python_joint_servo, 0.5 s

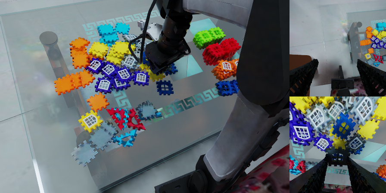R joints -4 109 77 -58 0 -21, 344 -252 57, 0 0 -100, 29 -96 0, 48. L joints 11 76 98 -83 5 11, 274 272 318, 49 1 -87, -1 -100 -2, 94. Camera 44 -6 543, 39 -30 -87, -34 -93 16
right.servo_j([-0.068, 1.899, 1.347, -1.017, -0.007, -0.371])
right.gripper.move(0.048)
left.servo_j([0.200, 1.324, 1.707, -1.449, 0.093, 0.189])
left.gripper.move(0.094)

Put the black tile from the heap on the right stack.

right.servo_j([-0.551, 1.787, 1.281, -1.073, -0.002, -0.578])
right.gripper.move(0.038)
